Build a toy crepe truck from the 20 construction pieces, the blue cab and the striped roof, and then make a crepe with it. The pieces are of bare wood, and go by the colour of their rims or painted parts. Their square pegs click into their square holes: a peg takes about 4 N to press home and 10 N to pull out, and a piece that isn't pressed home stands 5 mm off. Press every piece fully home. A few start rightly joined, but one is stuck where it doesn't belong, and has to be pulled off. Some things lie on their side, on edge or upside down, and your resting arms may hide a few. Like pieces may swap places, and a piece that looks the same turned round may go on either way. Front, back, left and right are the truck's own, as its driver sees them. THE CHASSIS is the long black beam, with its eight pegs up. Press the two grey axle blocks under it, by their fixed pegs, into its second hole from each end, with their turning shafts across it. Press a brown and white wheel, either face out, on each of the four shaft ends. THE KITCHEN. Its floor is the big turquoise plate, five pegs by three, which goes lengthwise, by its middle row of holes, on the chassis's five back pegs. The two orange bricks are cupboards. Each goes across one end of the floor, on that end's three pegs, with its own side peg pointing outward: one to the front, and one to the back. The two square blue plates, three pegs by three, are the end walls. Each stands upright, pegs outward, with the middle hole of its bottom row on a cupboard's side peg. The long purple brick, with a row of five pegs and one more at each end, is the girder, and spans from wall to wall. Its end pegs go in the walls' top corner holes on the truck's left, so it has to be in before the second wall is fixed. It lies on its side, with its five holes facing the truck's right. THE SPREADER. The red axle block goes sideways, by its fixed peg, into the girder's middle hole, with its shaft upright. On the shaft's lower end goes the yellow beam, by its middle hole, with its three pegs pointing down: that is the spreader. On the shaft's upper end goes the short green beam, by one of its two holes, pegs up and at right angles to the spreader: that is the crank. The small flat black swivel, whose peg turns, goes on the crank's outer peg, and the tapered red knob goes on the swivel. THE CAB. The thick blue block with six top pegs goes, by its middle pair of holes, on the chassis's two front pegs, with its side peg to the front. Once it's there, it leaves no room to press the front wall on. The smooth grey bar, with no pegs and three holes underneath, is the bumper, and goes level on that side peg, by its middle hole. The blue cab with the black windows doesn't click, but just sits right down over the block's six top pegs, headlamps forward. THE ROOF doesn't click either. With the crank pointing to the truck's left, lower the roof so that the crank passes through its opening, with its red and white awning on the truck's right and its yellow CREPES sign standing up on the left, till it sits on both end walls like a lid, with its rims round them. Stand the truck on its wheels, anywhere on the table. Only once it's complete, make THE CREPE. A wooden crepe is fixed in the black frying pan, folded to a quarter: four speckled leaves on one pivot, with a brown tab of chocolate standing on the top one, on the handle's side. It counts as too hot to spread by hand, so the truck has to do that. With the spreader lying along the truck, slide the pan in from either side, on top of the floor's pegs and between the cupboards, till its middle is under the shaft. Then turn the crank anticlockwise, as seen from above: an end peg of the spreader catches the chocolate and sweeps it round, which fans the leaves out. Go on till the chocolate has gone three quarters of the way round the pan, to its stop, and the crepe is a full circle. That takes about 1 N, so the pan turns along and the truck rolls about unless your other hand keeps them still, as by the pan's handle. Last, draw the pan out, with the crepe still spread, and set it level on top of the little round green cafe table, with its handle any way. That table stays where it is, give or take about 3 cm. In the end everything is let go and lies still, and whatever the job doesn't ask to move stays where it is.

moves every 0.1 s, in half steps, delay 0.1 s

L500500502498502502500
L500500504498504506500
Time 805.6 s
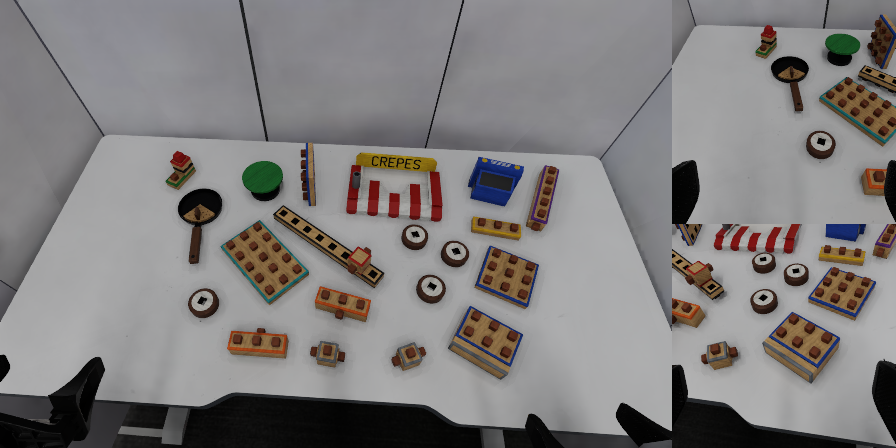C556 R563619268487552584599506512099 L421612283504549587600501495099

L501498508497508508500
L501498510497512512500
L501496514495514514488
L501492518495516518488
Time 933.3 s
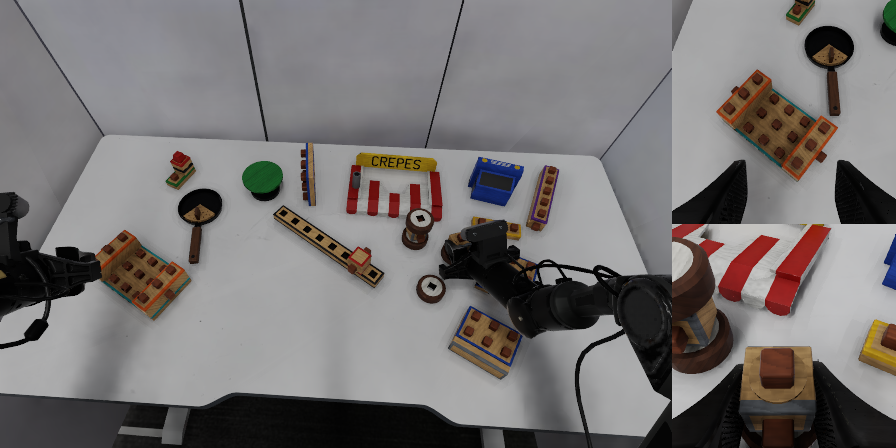C556 R556665351478551583596496528031 L413615315493576565600503507046

R501566466473500494490
R501562466475500494490
R499524484490500499490
R494490500504500502490
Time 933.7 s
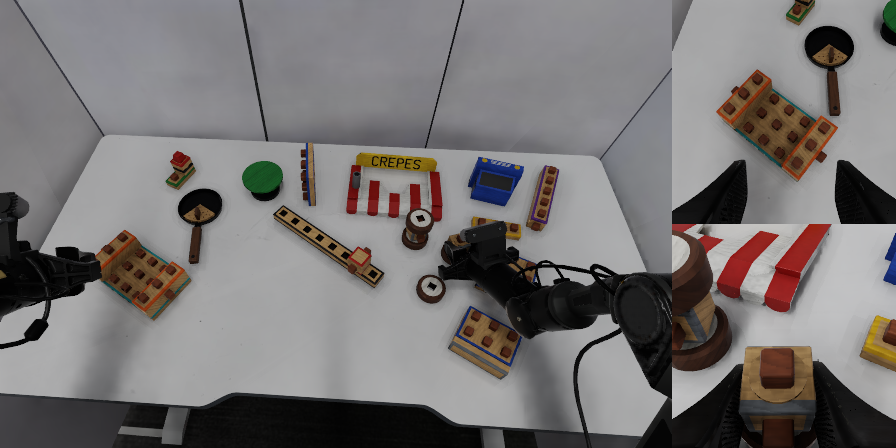C556 R556665351478552583596497527031 L413615315493576565600503507046

R494494498
R496502496
R496502494
R496502494
R496502494
R496502496
R496502496
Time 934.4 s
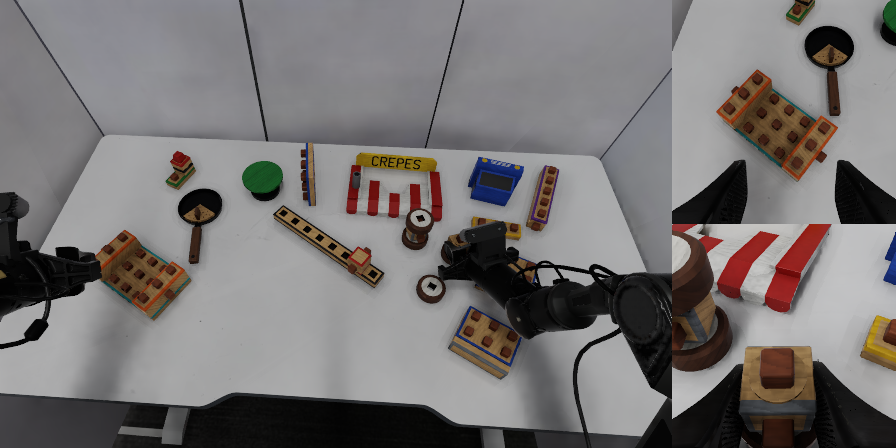C556 R555665351478551583596497527031 L413615315493576565600503507046

R496502496
hold
hold
hold
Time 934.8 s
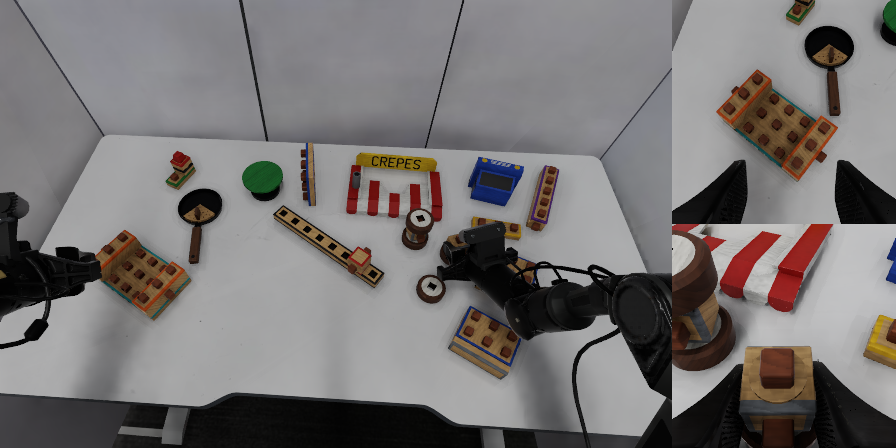C556 R555665351478551583596497527031 L413615315493576565600503507046

hold
R500500498500498500517
R500500500500498500517
R500500500500500500515
R500500500
hold
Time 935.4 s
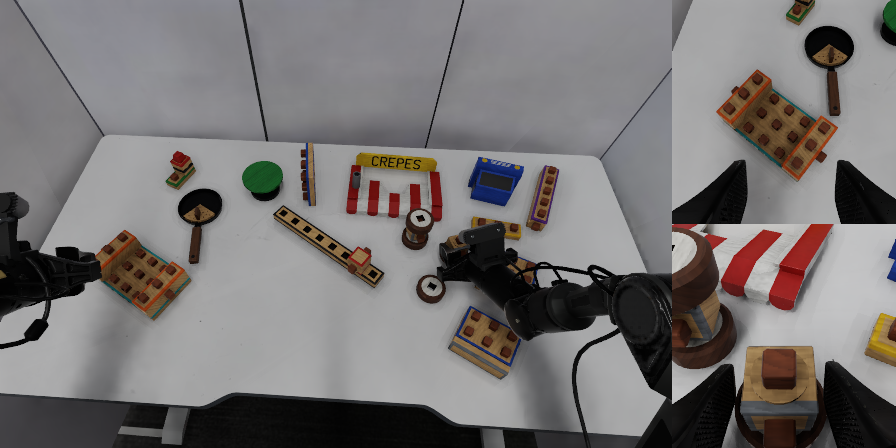C556 R555665351478551583596497527047 L413615315493576565600503507046

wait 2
R504494494
R507488485
R508480475
R508472471
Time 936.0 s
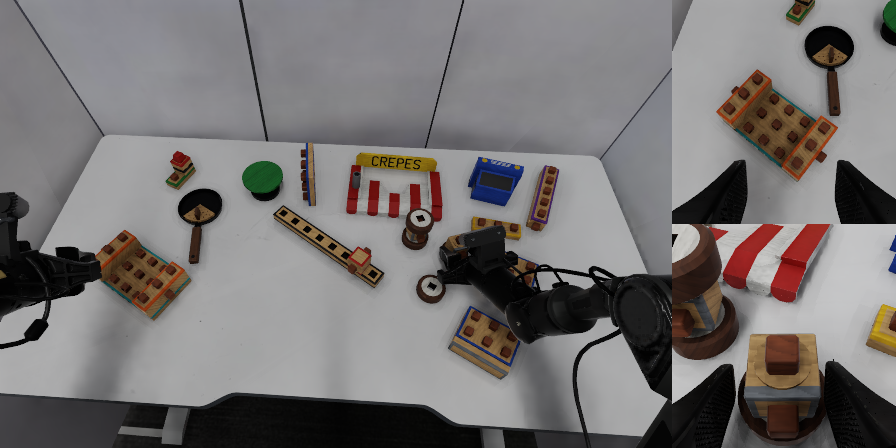C556 R555666349478552582596497527047 L413615315493576565600503507046

R511466463500500500500
R511462455496500498500
R503472456484500495500
R493486458471502494500
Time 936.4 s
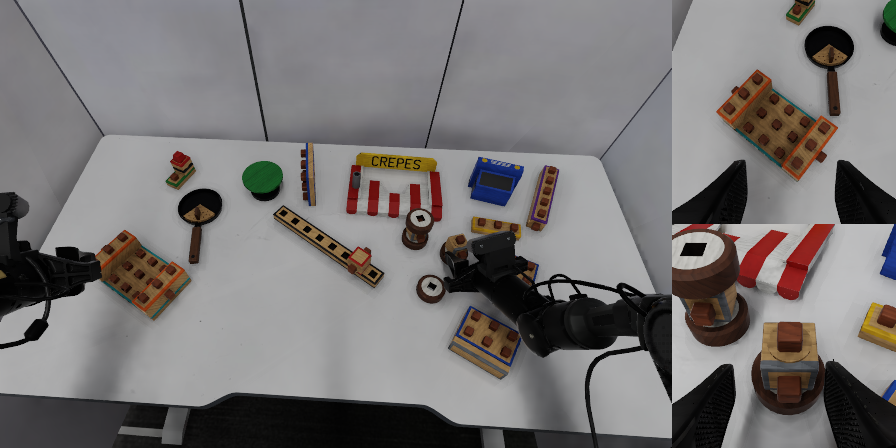C556 R556660343478553582596496528047 L413615315493576565600503507046

R487500467461506489500
R482506471457506485500
R480504477455508485521
R480502477455510485520
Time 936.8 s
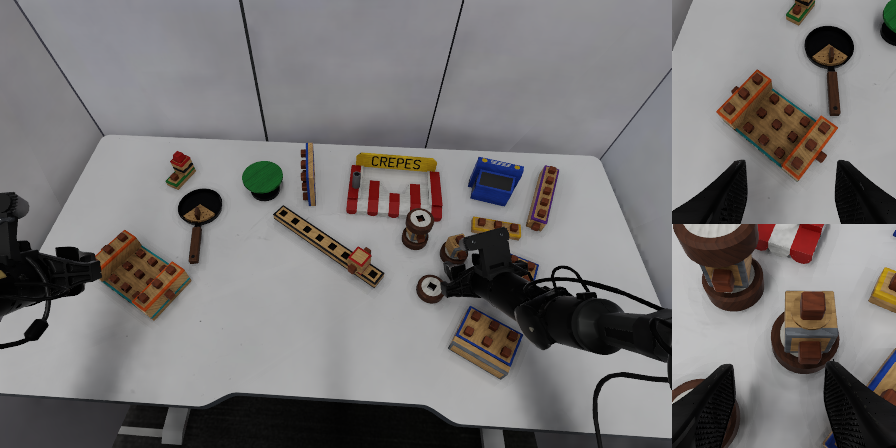C556 R553660337483569570596495528052 L413615315493576565600503507046

R474502474453508489510
R468502470453506491500
R464500469455504493500
R464502469457502493500
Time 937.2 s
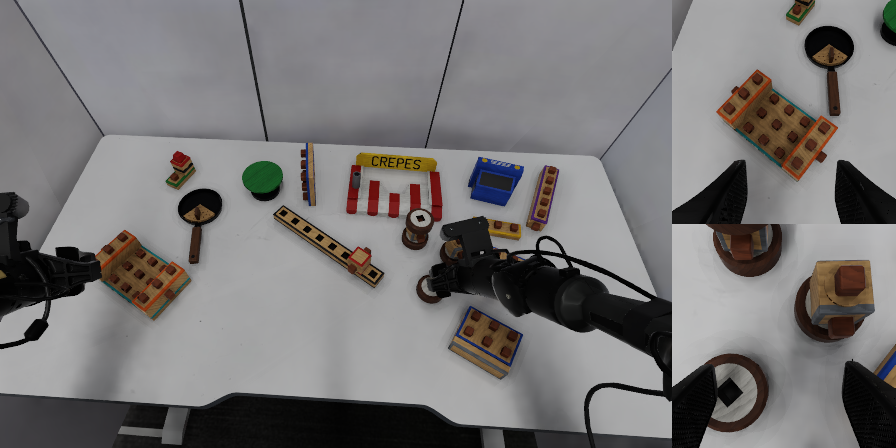C556 R549661334490585552597496526067 L413615315493576565600503507046

R472508474463502493500
R480512477467502494500
R487518483474504496500
R489518489480504496500
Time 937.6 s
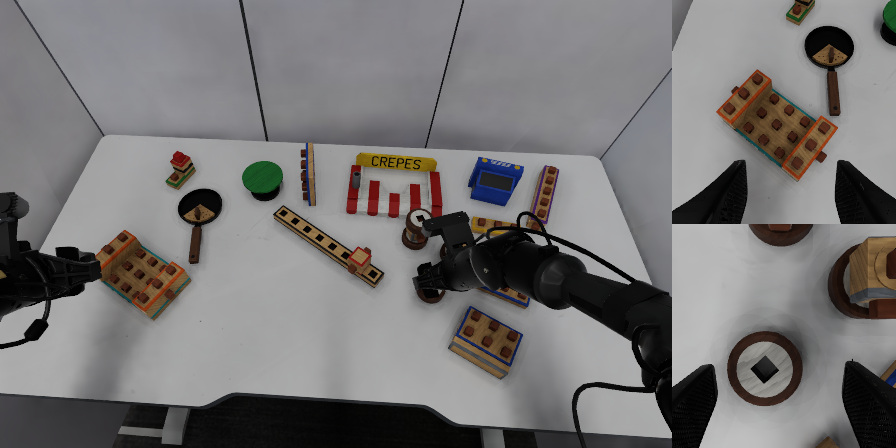C556 R544662330493593536596497527067 L413615315493576565600503507046

R491520493484504497500
R496514494490504499500
R498512496492502499500
R498514498494502498500
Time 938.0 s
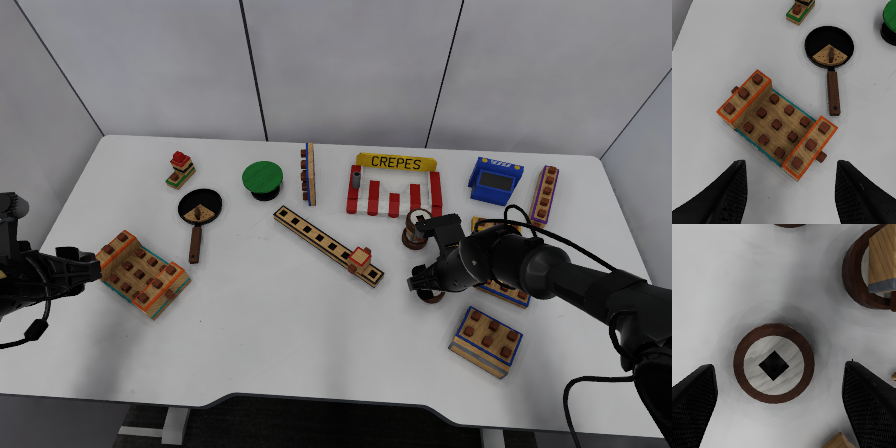C556 R543665329495595530596497527067 L413615315493576565600503507046

R496518498494502498500
R496514498494504498500
R498506500
hold
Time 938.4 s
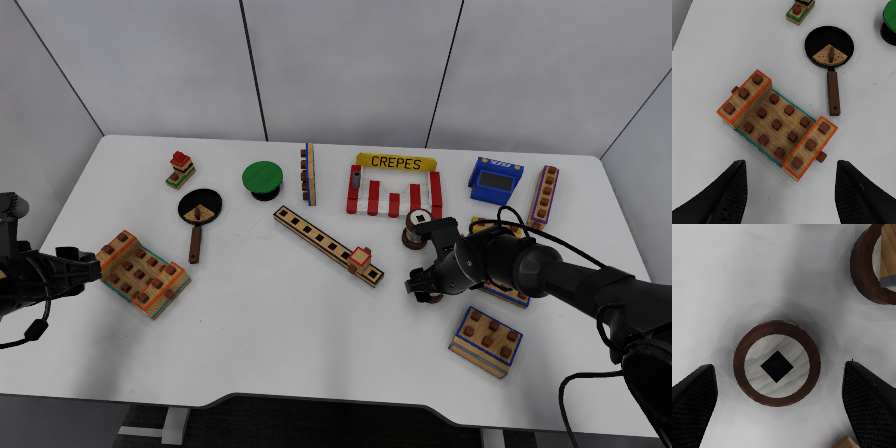C556 R542667329495596527596497527067 L413615315493576565600503507046

hold
hold
hold
hold
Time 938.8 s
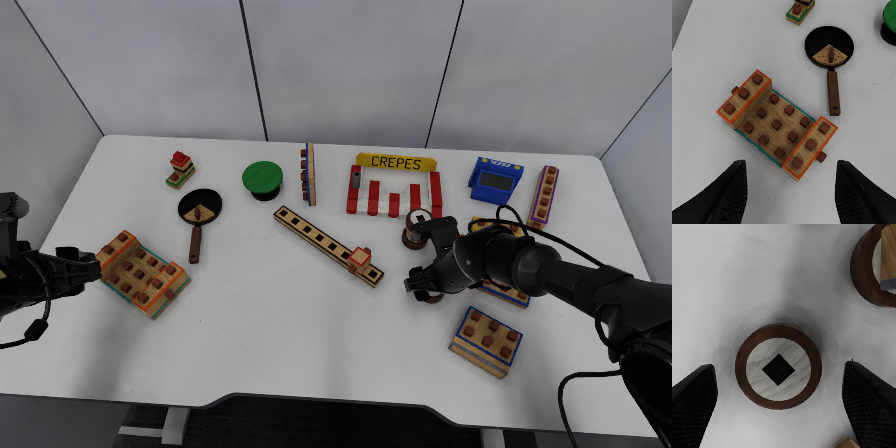C556 R542667329495596527597497526067 L413615315493576565600503507046

hold
hold
hold
R498510502500502500500
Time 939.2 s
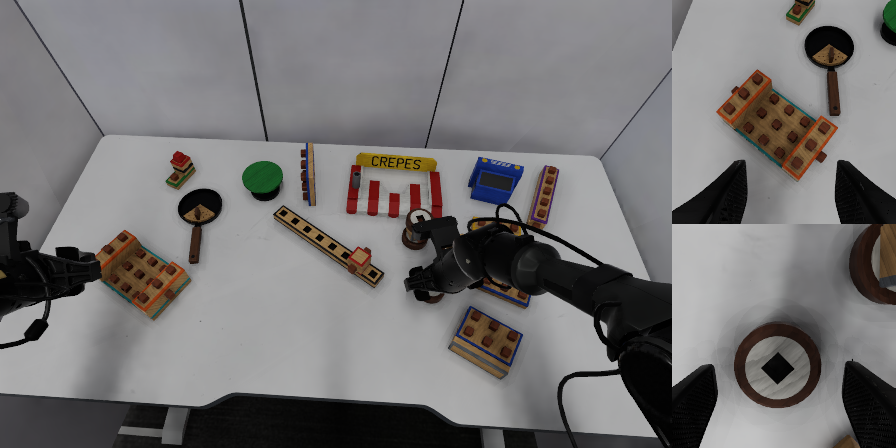C556 R542667329496596526597497525067 L413615315493576565600503507046

R498518504498506500500
R496520506498506500500
R497514508
R497512510502504502500
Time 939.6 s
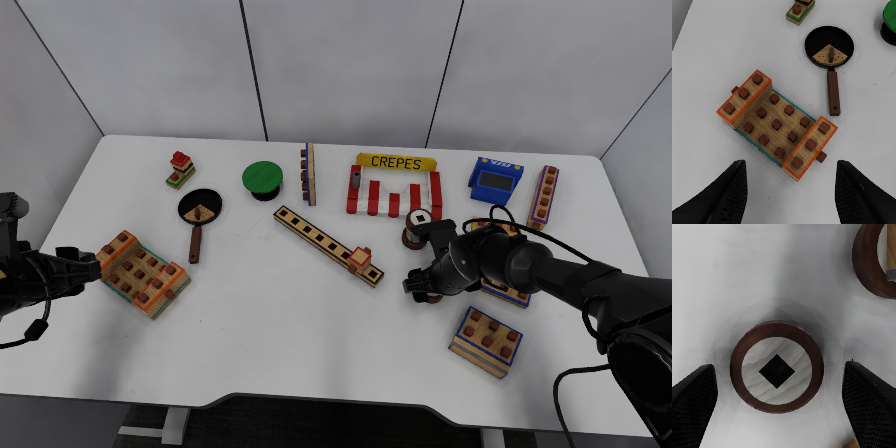C556 R542670329497597524597497523067 L413615315493576565600503507046

R499512512
R499514514
R499512514
R497506512506500502460
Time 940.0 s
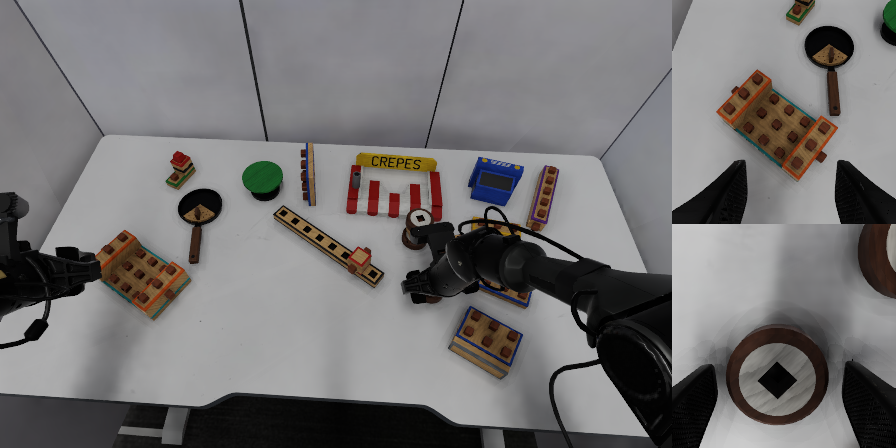C556 R542673329497597523598498522067 L413615315493576565600503507046

R497502510506500502460
R499498510504500502460
R499498508504500502460
R498498506504500502460
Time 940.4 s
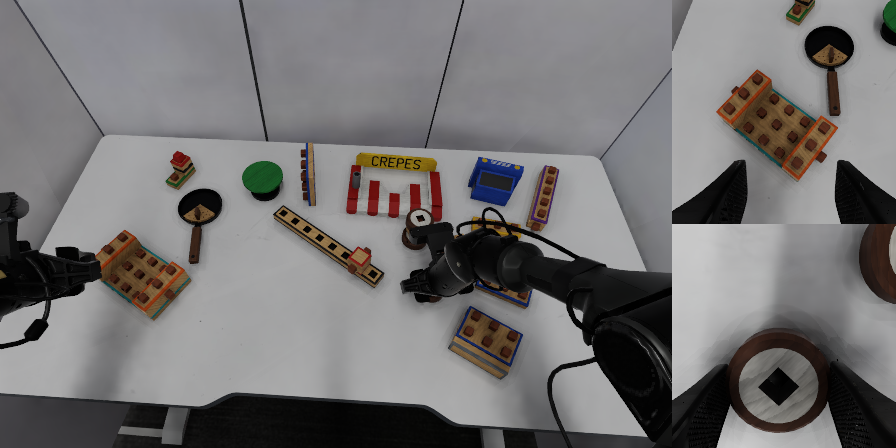C556 R542673330497597524598497521051 L413615315493576565600503507046

R498498506504500502460
R498498506
hold
hold
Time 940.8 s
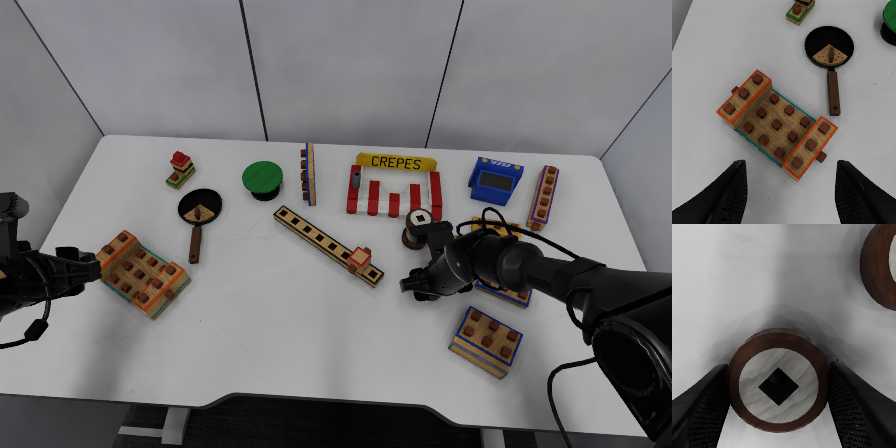C556 R542673331497597526598498521051 L413615315493576565600503507046

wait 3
R502490500
R502480500
R504466502498504500490
R504454506498506500490
R507438514498514500490
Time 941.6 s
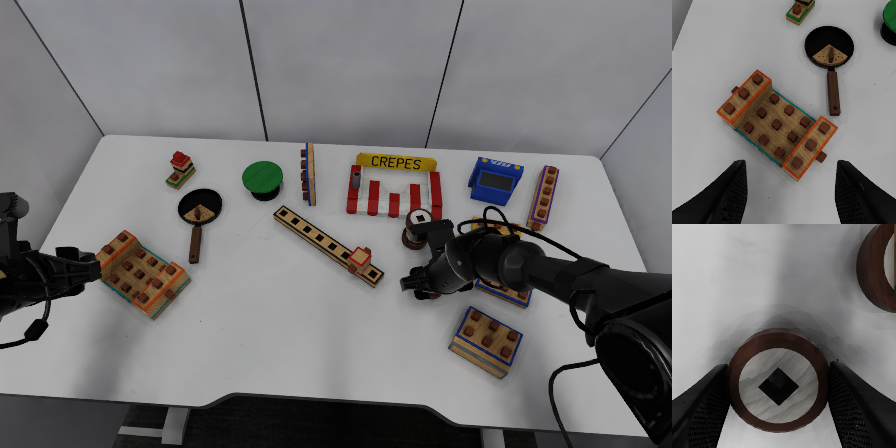C556 R542671331497597526598497521051 L413615315493576565600503507046

R511430517498520502490
R520424523498530502490
R528420526498538502490
R532426530498546502490
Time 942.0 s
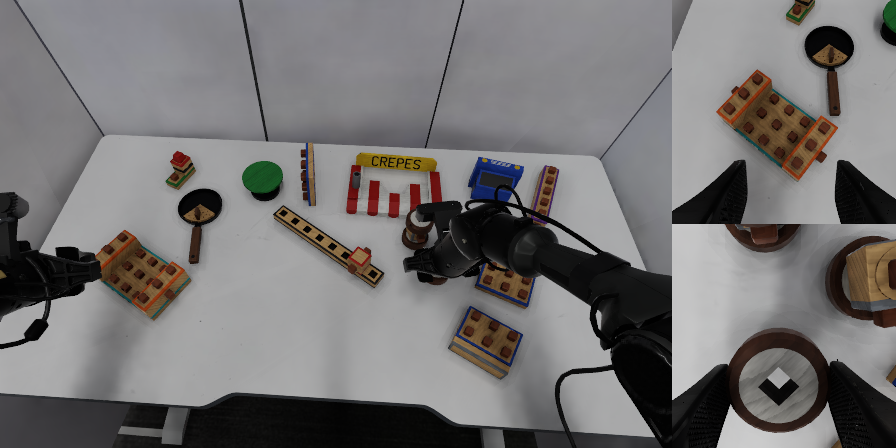C556 R543662334499597525599498511051 L413615315493576565600503507046

R537434533498550502490
R539444535496552500490
R541450535496552500490
R540468531494548500490
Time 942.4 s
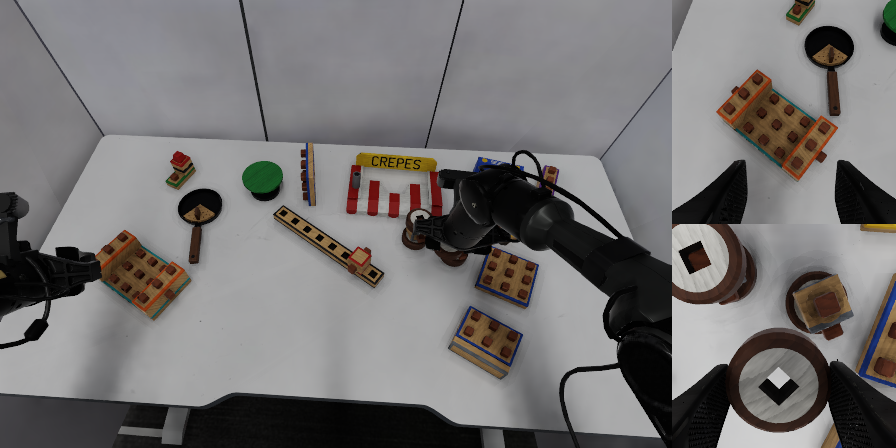C556 R548651341505597526599499485051 L413615315493576565600503507046

R538482527494546500490
R532498524494540500490
R528508520494534498490
R521518512494526498490
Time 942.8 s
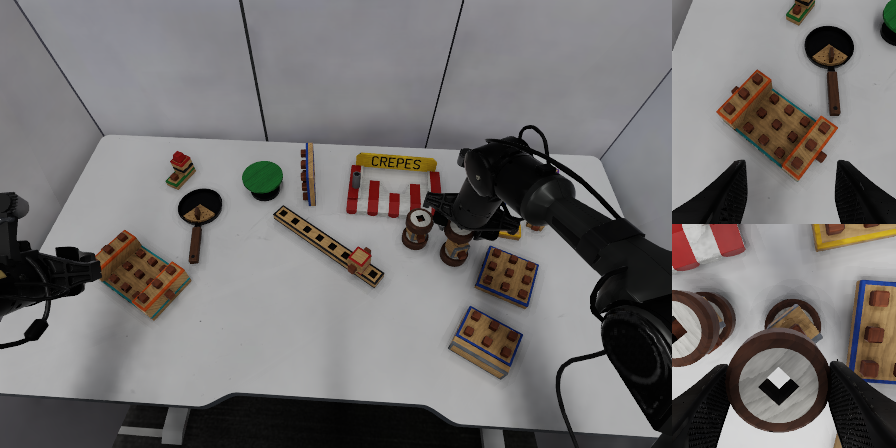C556 R553648346510597523593499463051 L413615315493576565600503507046

R517520507496518498490
R514518503496512500490
R512514501498510500490
R510514501498508498490
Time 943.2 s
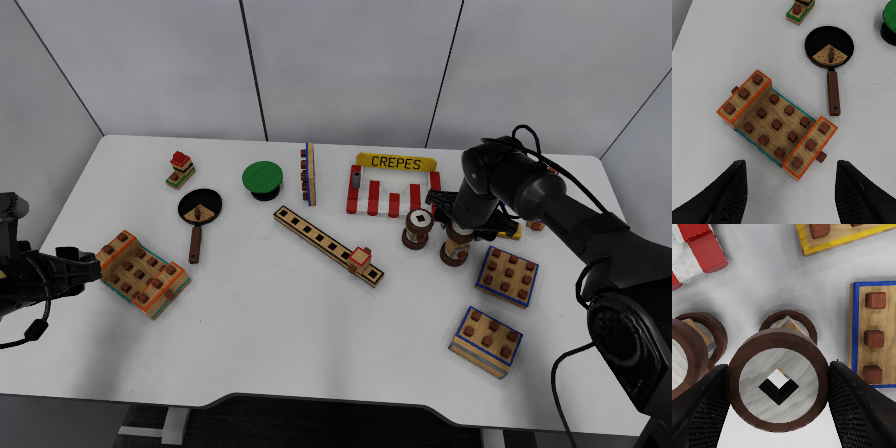C556 R555652348512597520589498454051 L413615315493576565600503507046

R508516501498506500490
R506520502
R506516500
R506512500
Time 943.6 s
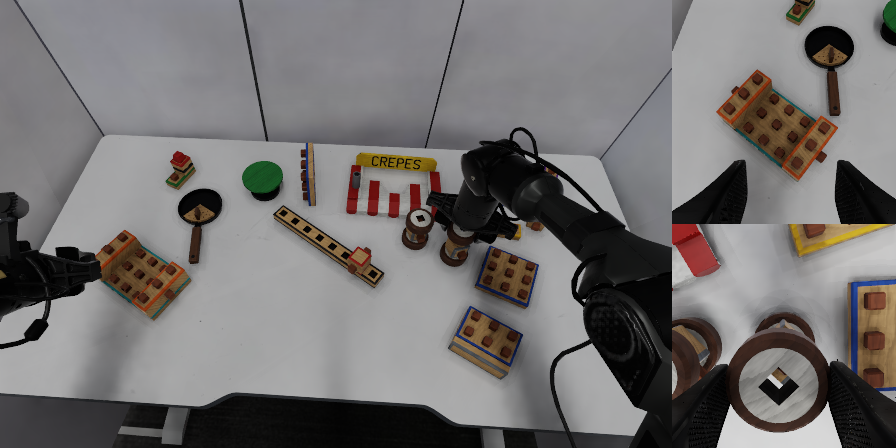C556 R556654348513597519588498452051 L413615315493576565600503507046

R506506500
R504504500
R504504500
R504504500
R504502500
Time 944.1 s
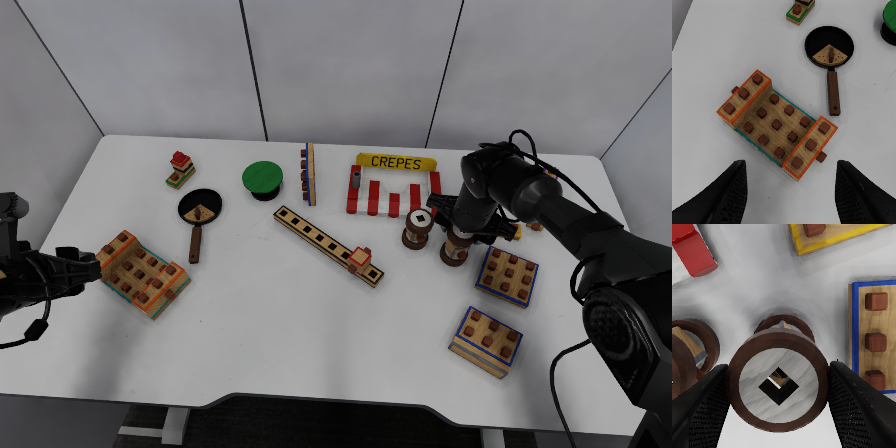C556 R556655348513597519588498452051 L413615315493576565600503507046

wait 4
R500502498
R502506498
R502506498
R500504498
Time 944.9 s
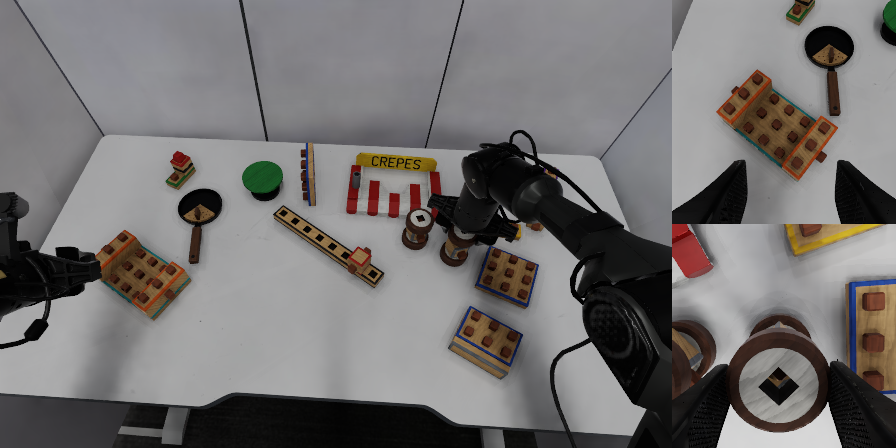C556 R557655348513597519587498452051 L413615315493576565600503507046

hold
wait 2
R498502500
R496504500
R496504500
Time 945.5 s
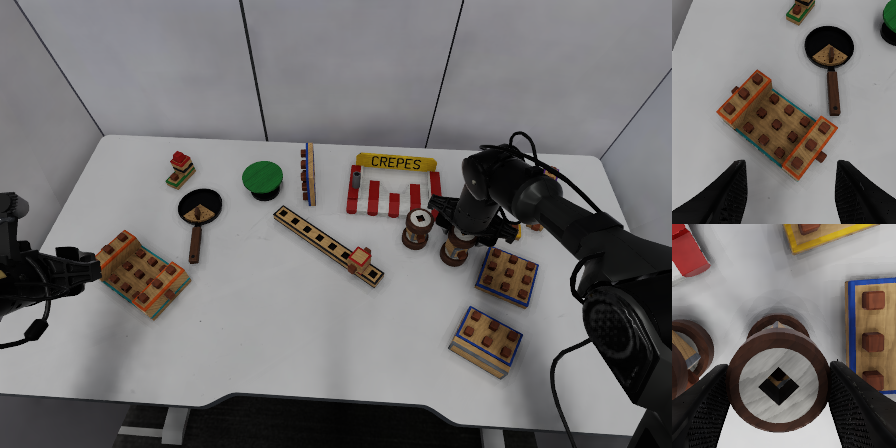C556 R557656348513597519587498451051 L413615315493576565600503507046

R496504500
R496506500
R496508500
R496506500
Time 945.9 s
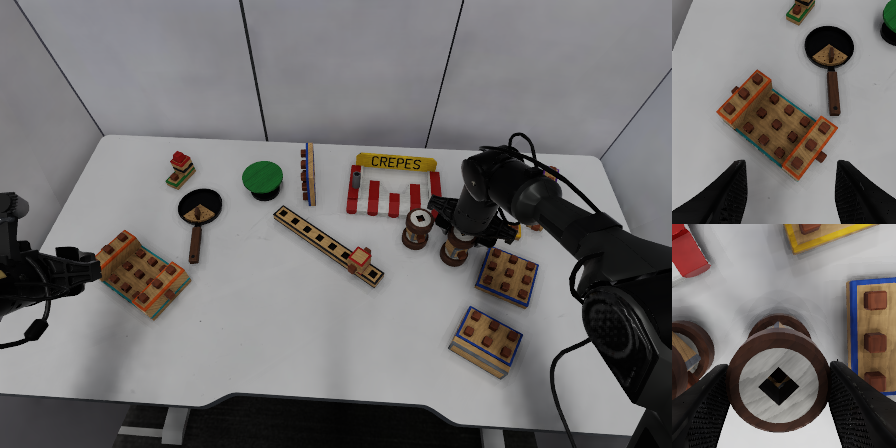C556 R557656348513597519587498451051 L413615315493576565600503507046

R498504500
hold
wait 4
R496504500500502498490
R496506498500504500490
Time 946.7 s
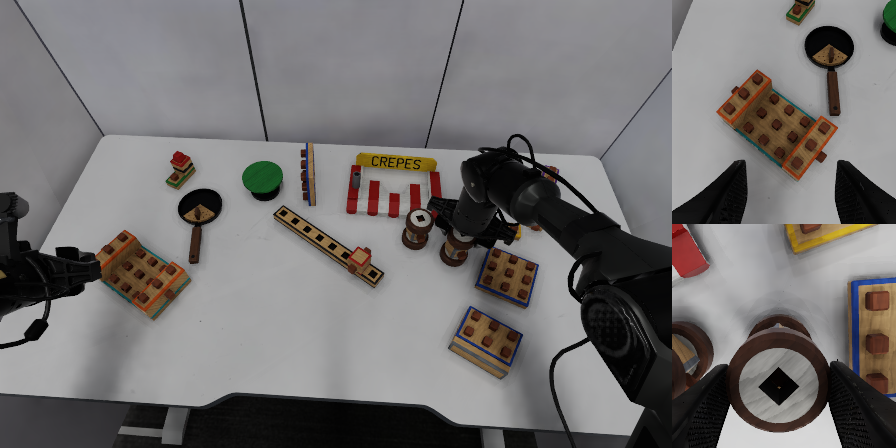C556 R557657348513597519587498451051 L413615315493576565600503507046

R498520494498504500490
R497530488494502500490
R499534484492502499490
R498538478488502499490
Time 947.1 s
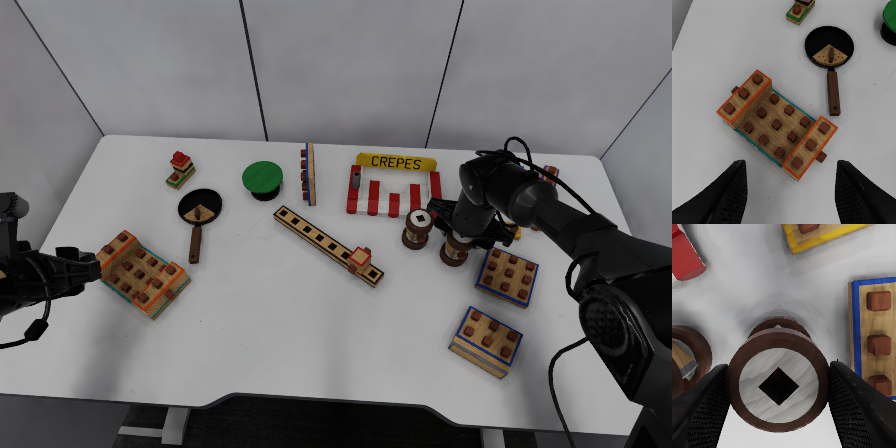C556 R557658348513597519586498449051 L413615315493576565600503507046

R498536478488502499490
R498534478488502499490
R499512492496500500490
R498494502502500500490
